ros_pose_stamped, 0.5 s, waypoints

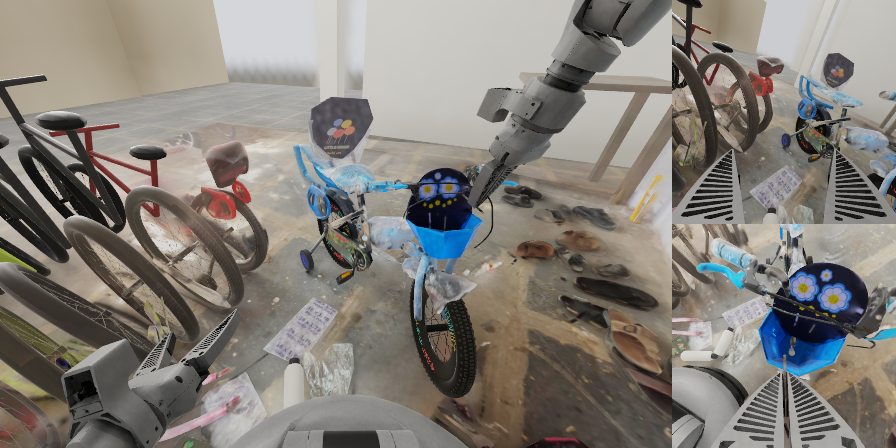R 550 -278 717, 23 16 -96, 49 -87 -3, 3. L 345 263 569, 95 1 -33, 12 -94 32, 119. Base. Camera 40 25 997, 83 0 -56, 0 -100 0
right_pose: {position: {x: 0.5496, y: -0.2775, z: 0.7170}, orientation: {x: -0.959, y: -0.247, z: -0.132, w: 0.048}}
right_gripper: {position: 0.0031}
left_pose: {position: {x: 0.3450, y: 0.2634, z: 0.5686}, orientation: {x: 0.802, y: 0.142, z: 0.573, w: 0.095}}
left_gripper: {position: 0.1190}
base: {forward: 0.0000, left: 0.0000, turn_left: 0.000}

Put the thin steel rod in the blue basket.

right_pose: {position: {x: 0.6092, y: -0.2700, z: 0.6449}, orientation: {x: -0.967, y: -0.208, z: -0.133, w: 0.063}}
right_gripper: {position: 0.0000}
base: {forward: 0.0003, left: 0.0001, turn_left: 0.001}
